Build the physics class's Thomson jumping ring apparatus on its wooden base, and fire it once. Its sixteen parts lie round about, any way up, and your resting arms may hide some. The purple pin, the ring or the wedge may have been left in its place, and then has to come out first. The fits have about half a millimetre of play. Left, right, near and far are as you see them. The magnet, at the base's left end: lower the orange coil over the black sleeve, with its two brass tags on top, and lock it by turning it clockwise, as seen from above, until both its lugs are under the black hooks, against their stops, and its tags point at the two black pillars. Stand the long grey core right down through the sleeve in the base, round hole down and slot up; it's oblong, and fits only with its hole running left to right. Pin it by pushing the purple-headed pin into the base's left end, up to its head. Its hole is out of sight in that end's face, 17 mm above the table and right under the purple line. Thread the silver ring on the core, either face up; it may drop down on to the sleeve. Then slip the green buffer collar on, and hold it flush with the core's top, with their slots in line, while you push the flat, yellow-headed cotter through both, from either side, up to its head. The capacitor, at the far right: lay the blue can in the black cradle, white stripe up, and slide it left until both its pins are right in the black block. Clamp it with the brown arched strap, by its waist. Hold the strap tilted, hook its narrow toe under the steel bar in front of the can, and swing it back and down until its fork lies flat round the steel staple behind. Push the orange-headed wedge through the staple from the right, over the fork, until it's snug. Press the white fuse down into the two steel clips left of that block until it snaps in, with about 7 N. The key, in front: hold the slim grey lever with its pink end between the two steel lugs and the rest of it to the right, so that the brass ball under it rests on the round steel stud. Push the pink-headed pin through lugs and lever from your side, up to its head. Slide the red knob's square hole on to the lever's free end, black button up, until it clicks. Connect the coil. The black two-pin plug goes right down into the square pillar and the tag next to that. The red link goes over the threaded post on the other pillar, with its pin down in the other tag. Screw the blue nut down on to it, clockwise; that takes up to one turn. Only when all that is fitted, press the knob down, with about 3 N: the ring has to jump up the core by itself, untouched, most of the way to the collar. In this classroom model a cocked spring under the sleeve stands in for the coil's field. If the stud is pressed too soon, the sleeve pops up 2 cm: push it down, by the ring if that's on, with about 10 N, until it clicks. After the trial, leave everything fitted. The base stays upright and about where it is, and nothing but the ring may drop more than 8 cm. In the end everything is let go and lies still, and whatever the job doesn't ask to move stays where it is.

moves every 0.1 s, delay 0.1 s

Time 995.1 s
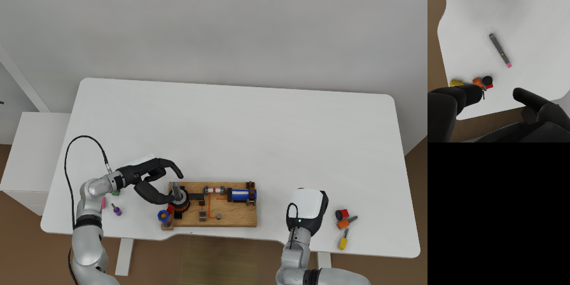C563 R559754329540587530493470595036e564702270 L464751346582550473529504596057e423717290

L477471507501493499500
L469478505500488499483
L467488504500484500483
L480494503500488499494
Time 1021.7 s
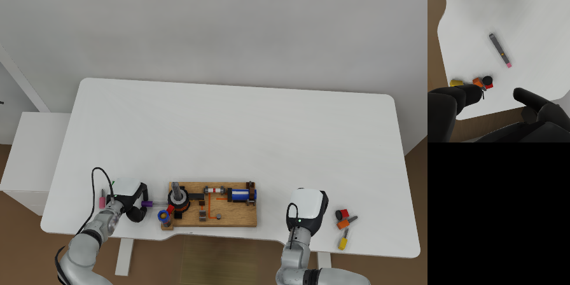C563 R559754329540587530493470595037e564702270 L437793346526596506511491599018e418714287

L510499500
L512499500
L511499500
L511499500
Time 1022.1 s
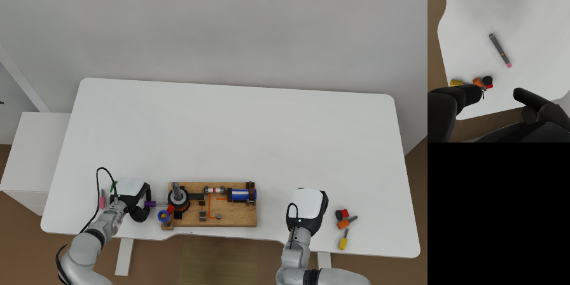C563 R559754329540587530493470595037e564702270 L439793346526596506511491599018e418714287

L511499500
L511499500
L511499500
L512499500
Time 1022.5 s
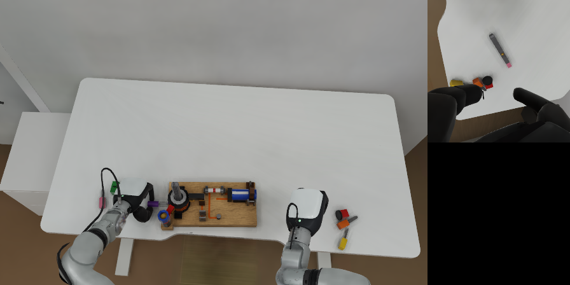C563 R559754329540587530493470595037e564702270 L442793346526596506511491599018e419713288

L511499500
L511499500
L511499500
L510499500
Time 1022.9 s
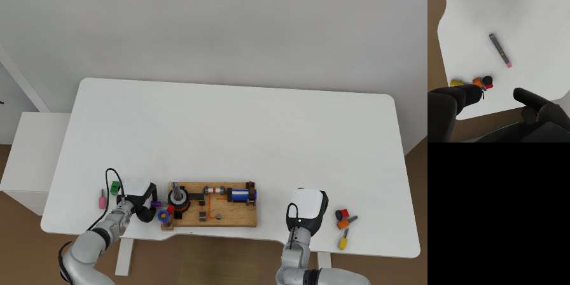C563 R559754329540587530493470595037e564702270 L444793346527596506511491599018e419713289

L511499500
L512499500
L511499500
L509499500
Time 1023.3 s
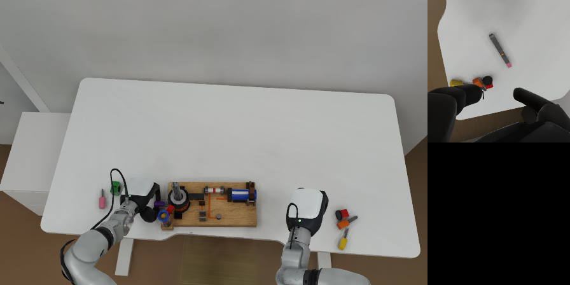C563 R559754329540587530493470595037e564702270 L447793346527596506511491599018e420713289

L508499500
L508499500
L508499500500503499490
L509498499500503499490
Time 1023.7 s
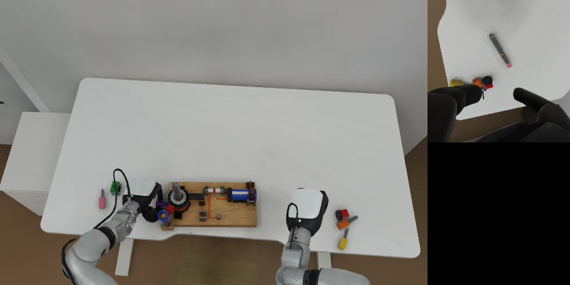C563 R559754329540587530493470595037e564702270 L448793346527596506511491599018e421713290

L509498499500503499490
L510498499500503499490
L512498499500504498490
L508498499500503499490
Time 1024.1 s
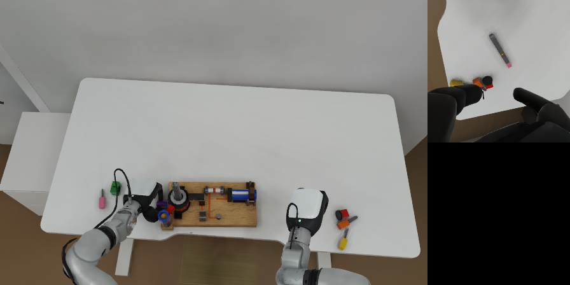C563 R559754329540587530493470595037e564702270 L449793346527596506511491599018e421713290

L504498500
L502499500500501500490
L501499500
hold
hold
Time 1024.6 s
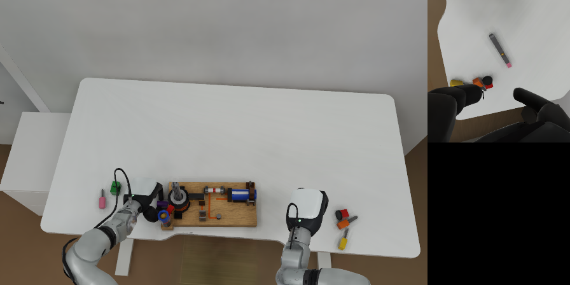C563 R559754329540587530493470595037e564702270 L449793346527596505511491599018e421713290

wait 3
L501500500500501500527
L500500501500500500527
L500500501500500500514
L498501501500500501505
L498501500
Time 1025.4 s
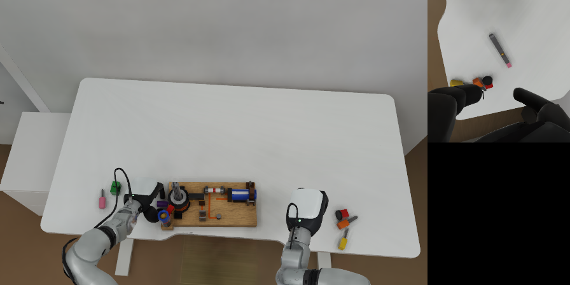C563 R559754329540587530493470595037e564702270 L449793346528596505512491599031e421713290

L498501500
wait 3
L497494499
L495487499
L491473501500501502500
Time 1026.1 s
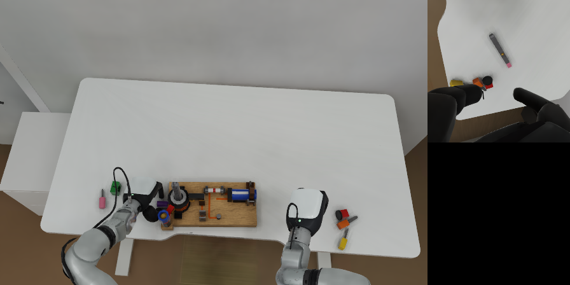C563 R559754329540587530493470595038e564702270 L448790347527596506511490599031e420711289

L487465503499501503500
L476462510499502508522
L468463515499502512522
L463472515499501515512
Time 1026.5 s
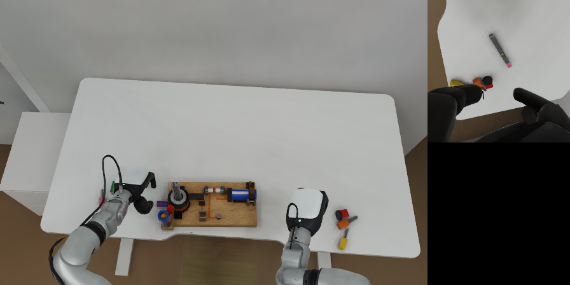C563 R559754329540587530493470595038e564702270 L441776351519598506514491599049e418703287

L461480514499499515505
L464486512499499515500
L463492512500498517500
L461497512500498519500
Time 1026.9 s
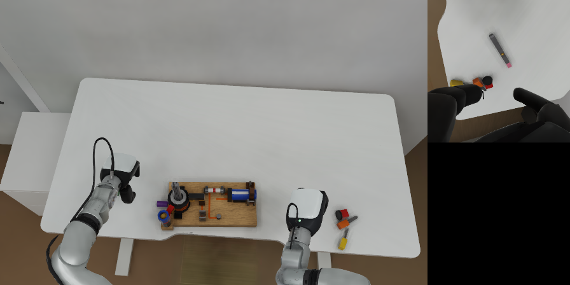C563 R559754329540587530493470595038e564702270 L429770356501600506515494599050e419700288

L469500509500498514500
L471507507500497513500
L473514503500496513500
L473517502500496513500e504515506
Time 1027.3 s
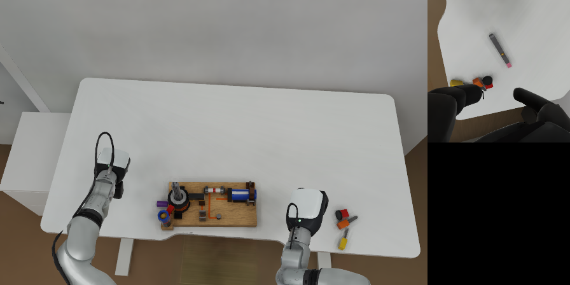C563 R559754329540587530493470595038e564702270 L421772358485599505515497599050e422701290

L479510502501497509500e501511503
L486508504501498506500
L492508504501499504500
L493510502501499503500
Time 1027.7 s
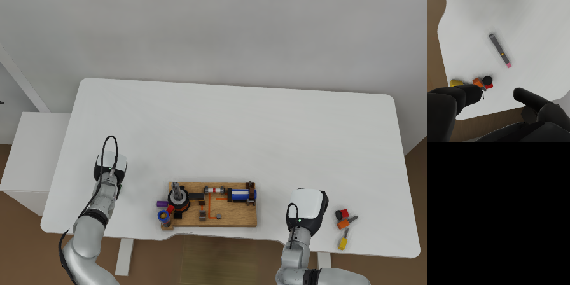C563 R559754329540587530493470595038e564702270 L416777358477597504513499599050e423704292

L492508501501499502500
L493506502
L495506502
L496506502
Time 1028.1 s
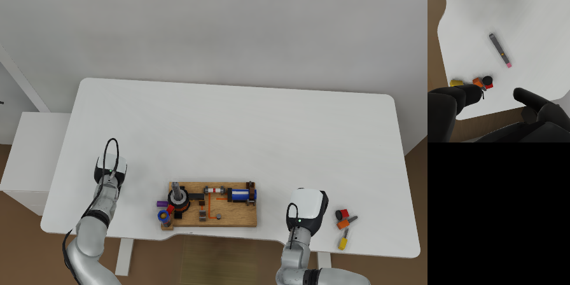C563 R559754329540587530493470595038e564702270 L415781359475597504512499599050e424707293

L496506502
L496506502
L496503501
L497501501
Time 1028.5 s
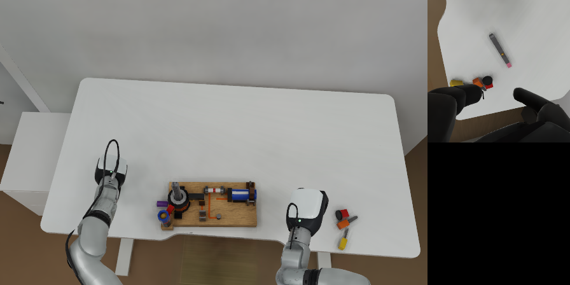C563 R559754329540587530493470595038e564702270 L414783359475597505513499599050e424709293

L497500500
L497500500
L497500500
L497500500
L497500500
L497500500
L498501499
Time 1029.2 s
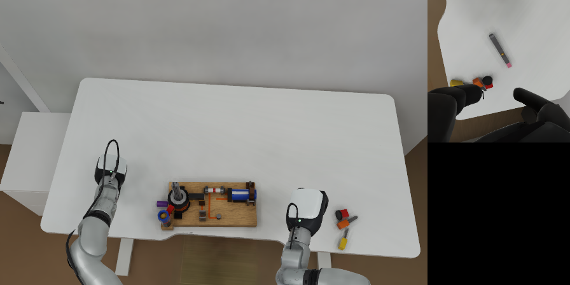C563 R559754329540587530493470595038e564702270 L414782359475597505513498599050e424709293

hold
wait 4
L498512500
L495523501500500501500
L495518503
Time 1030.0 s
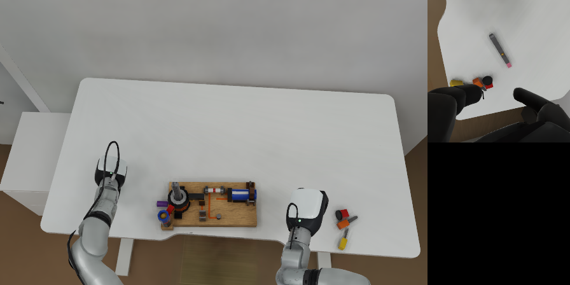C563 R559754329540587530493470595038e564702270 L413789358473596503513500599050e425713293

L495508506
L496505506
L497506504502500500496
L497503504
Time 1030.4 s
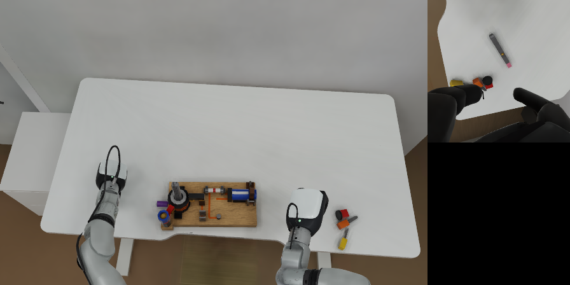C563 R559754329540587530493470595038e564702270 L412792359473596505513499599050e427717294

L498500503
L500499503
L500498502501500499460
L500498502500500499460
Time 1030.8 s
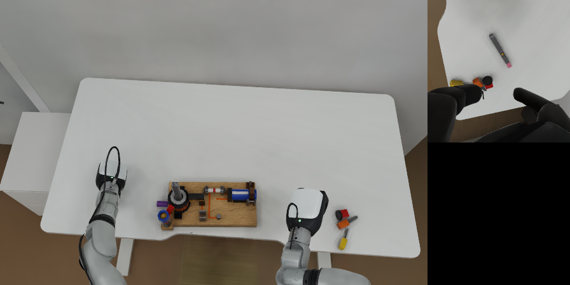C563 R559754329540587530493470595038e564702270 L412792359473596505513498599037e428719294

L500498502500500499469
L499498501500499500469
L499499500500499500469
hold
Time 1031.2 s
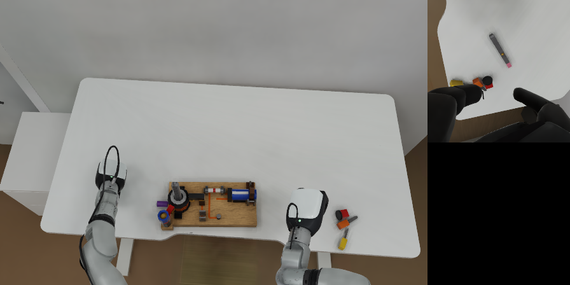C563 R559754329540587530493470595038e564702270 L412792359474596505513498599037e428719294

L499499501
L499496502
L500493502
L501489500
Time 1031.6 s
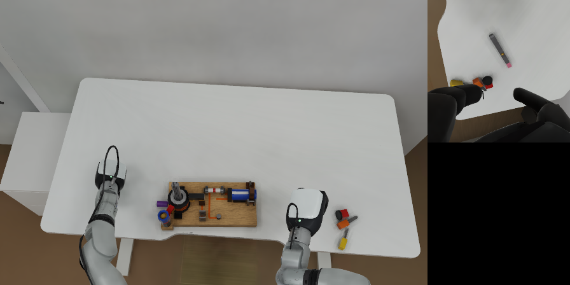C563 R559754329540587530493470595038e564702270 L411791360474596505513498599037e427717294

L502487500
L501486499
L501487498
L501492498
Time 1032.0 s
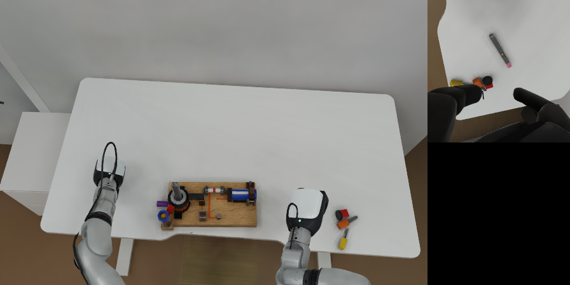C563 R559754329540587530493470595038e564702270 L412786360475597506512497599037e426714294

L501498498
hold
hold
hold
